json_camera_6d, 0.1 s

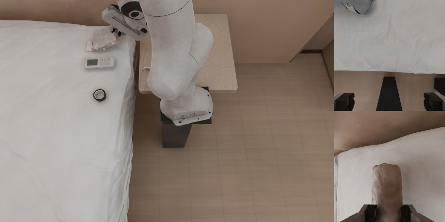R -231 -360 995, -73 26 63, 68 25 69, 24. L -268 484 429, 2 36 93, -4 -93 36, 78. Camera 936, 0 -36 -93
{"right": {"position": [-0.231, -0.360, 0.995], "rotation": [-0.022, -0.932, 0.362, 0.680, 0.252, 0.689], "gripper": 0.024}, "left": {"position": [-0.268, 0.484, 0.429], "rotation": [-0.999, 0.048, 0.007, -0.042, -0.933, 0.357], "gripper": 0.078}}

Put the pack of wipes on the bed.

{"right": {"position": [-0.233, -0.359, 0.996], "rotation": [-0.021, -0.931, 0.364, 0.697, 0.247, 0.673], "gripper": 0.064}, "left": {"position": [-0.268, 0.484, 0.429], "rotation": [-0.999, 0.048, 0.007, -0.042, -0.933, 0.357], "gripper": 0.078}}
